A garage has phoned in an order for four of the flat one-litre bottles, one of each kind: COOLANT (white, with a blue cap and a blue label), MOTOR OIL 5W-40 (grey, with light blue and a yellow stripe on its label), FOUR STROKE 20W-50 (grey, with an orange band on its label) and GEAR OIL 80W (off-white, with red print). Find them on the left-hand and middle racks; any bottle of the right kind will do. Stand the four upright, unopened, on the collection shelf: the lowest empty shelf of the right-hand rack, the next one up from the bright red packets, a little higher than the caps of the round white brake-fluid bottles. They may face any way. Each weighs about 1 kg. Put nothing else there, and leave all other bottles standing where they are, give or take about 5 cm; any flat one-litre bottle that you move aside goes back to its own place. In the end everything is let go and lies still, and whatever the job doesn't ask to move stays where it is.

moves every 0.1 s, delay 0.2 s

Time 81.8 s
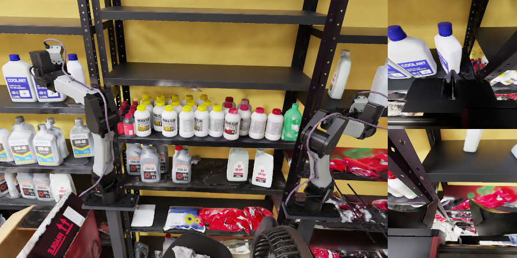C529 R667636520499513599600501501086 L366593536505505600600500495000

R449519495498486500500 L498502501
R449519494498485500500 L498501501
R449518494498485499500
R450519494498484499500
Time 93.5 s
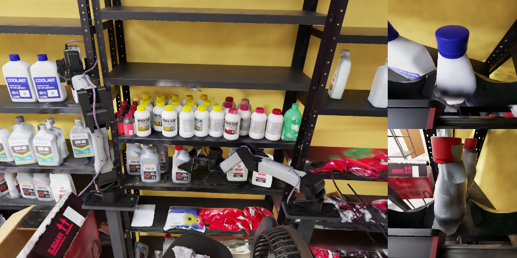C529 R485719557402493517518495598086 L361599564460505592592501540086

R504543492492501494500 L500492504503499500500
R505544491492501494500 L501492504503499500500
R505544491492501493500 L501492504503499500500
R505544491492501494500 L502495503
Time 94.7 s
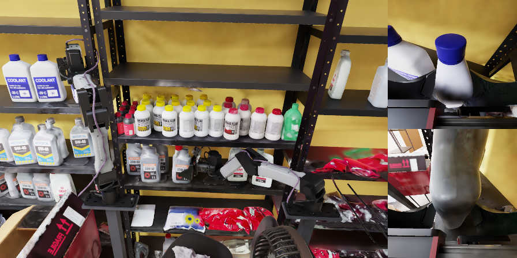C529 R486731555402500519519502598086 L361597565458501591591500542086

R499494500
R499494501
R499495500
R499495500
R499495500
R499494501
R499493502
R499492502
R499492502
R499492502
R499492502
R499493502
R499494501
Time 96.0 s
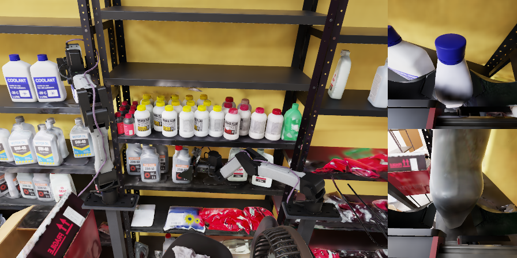C529 R486732554402501519519502598086 L361597565458501591591500542086

R500497501
hold
hold
hold
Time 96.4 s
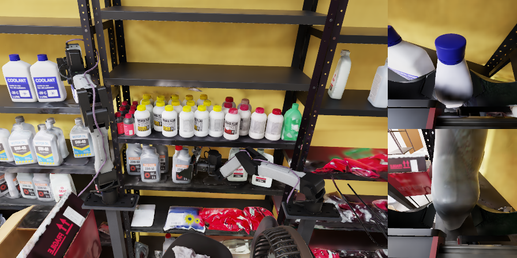C529 R486730555402500519519501598086 L361597565458501591591500542086

hold
R500502500500500500460 L500500500500500500460
R501501500500500500460 L500501500500500500460
R500502500500500500460 L500501500500500500460
R501501501501500500460 L501501500500501500460
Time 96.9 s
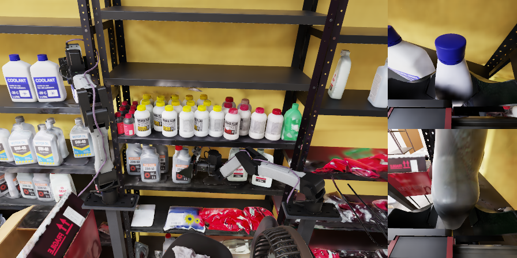C529 R486730555402499519519501598065 L361597565458501591591500542065

R501501500501500500460 L501501500500501500460
R501501500501500500460 L501501500500501500460
hold
hold
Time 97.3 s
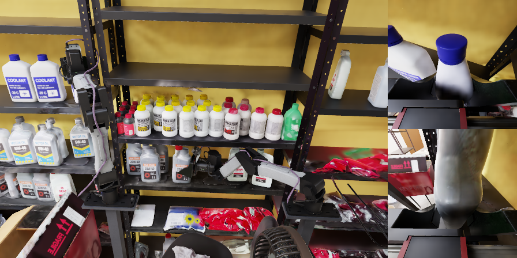C529 R486730554402499518518502598058 L361597565457501590590500543058

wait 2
R500491501501500501490 L501489499502500501490
R499480501502500502490 L501477499504500502490
R498474502503500503490 L501469498506500503490
R496468503504500504490 L502461498507500504490
R495468504504499505490 L502462498507500504490
R495468505504499505490 L501462498508500504490
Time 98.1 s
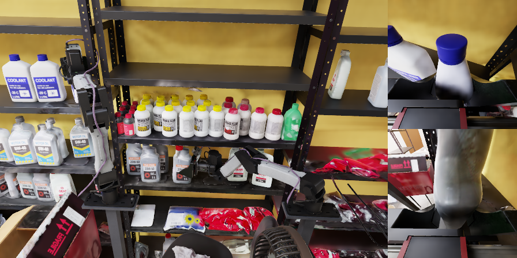C529 R486730554402500519519502598059 L361597565457502590591500543058

R495468506504499505490 L502462497508500504490
R494468505504499505490 L502462497509500504490
R494468505504500505490 L502462498509500504490
R494468505504500505490 L502462498509500504490
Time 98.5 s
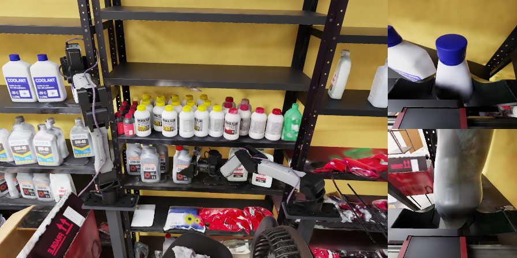C529 R487730554402501519519502598059 L361597565457503590591500543058

R494469505505500505490 L502462498509500504490
R494469506505499505490 L502463497510500504490
R494470506505499505490 L502463497510500504490
R495470506505500505490 L502464497511500505490
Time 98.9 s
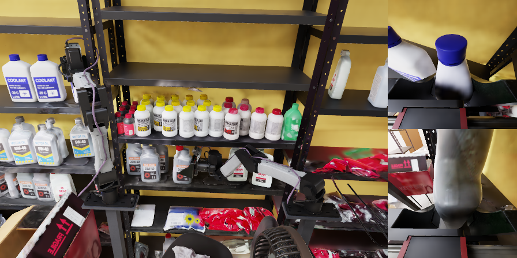C529 R487730553402501519519502598059 L361596565458505590591500543058

R494471506505500505490 L502465497511500505490
R495472506506500505490 L502465498511500506490
R495473506507500506490 L502465498511500506490
R496474506507500506490 L501466498511500506490
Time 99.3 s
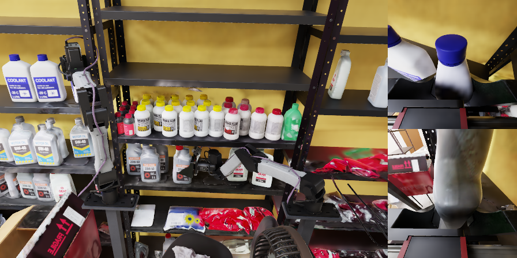C529 R487729553402502519519505598058 L361596565458506590591499543058

R496475505507500505490 L501468498510500506490
R496478505507500505490 L501472498509500506490
R496480504506500505490 L500474498509500505490
R498484503506500504490 L500475498509500505490
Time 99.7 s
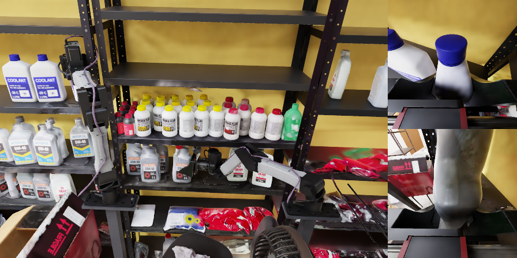C529 R486727554402501519519504598058 L361594565458505590591499542058

R498488503505500503490 L500475498509500505490
R499491502504500503490 L500475498509500505490
R499492502504500502490 L500475498509500505490
R499494501503500502490 L500475498509500505490
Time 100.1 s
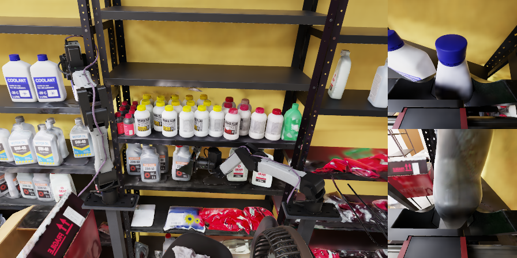C529 R486725555402499519519502598058 L361594565458504591591499542058

R500497500 L500476498509500505490
R500497500 L500476498509500505490
R501497500 L500476499509500505490
R500497500 L500476499508500505490
R500497499 L499478500508500505490
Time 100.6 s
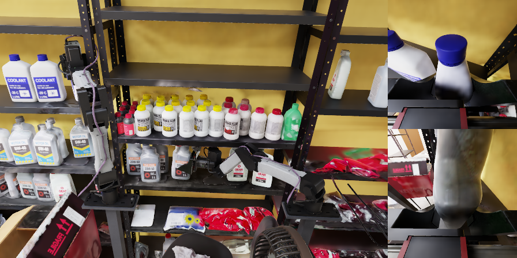C529 R485724555402498519519502598058 L361594565458504591591499542058

R500497499 L499480501508500505490
R500497500 L499482502507500504490
R501497500 L499482503507500504490
R500497500 L498483503507499504490
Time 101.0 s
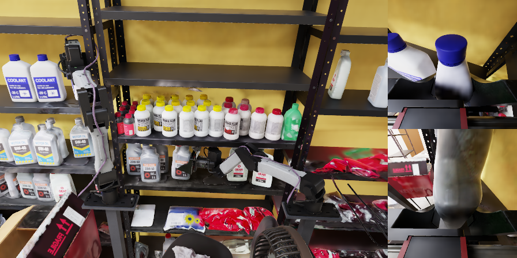C529 R485724555402498519519502598058 L362592564458503591591499542058

R500499495 L496483498507499504490
R499500491501499500490 L495483494507499504490
R500503485500498500490 L493483487507499504490
R501506479499498499490 L492484481506499504490
R500507472499497499490 L489489476505499504490
R498506467499496499490 L488495475504499503490
R496503464500495500490 L489503475502500503490
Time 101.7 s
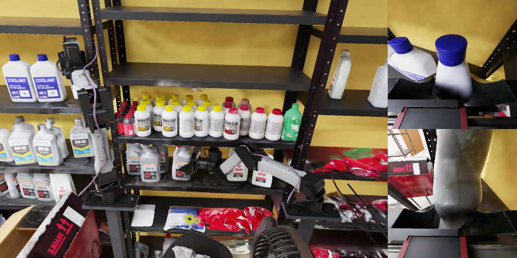C529 R486725553402499518518502598058 L361589560458500591591499542058

R497500464501495501490 L490507477
R498497463502495502490 L491510476
R499496461502495503490 L491510474
R502495457502493503490 L491511469
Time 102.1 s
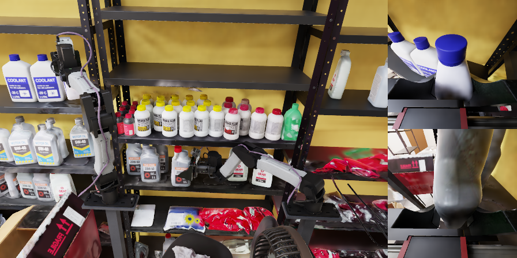C529 R485727543401502514514504599058 L359587550457497590590500543058

R504495453501491502490 L491511466500501501490
R508493450500488501490 L490512465
R512491448499486499490 L490514466499502499490
R518487449499484498490 L490518467498503498490
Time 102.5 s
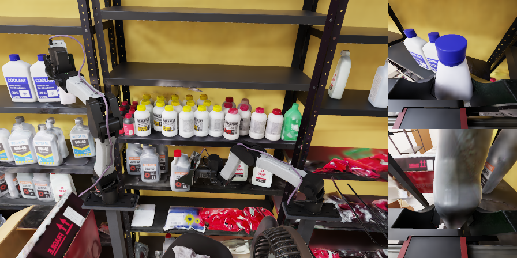C529 R485726531400501508508503600058 L357587537456496590590501544058

R522485450499484497490 L490523468497503496490
R527484454499484497490 L500526471496504495490
R531485456499485496490 L510527473496505493490
R535487459499487495490 L523527480495506492490
